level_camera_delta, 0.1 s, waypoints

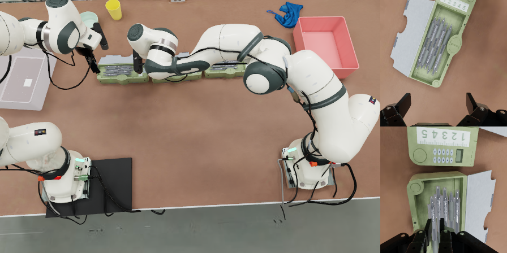R -124 1044 693, 19 96 20, -9 -18 98, 17. L -431 950 657, 0 100 0, 41 0 -91, 88. Camera 1105, 0 94 35, 100 0 0

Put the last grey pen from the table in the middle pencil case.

R522466499499498498500 L500500500500500499501
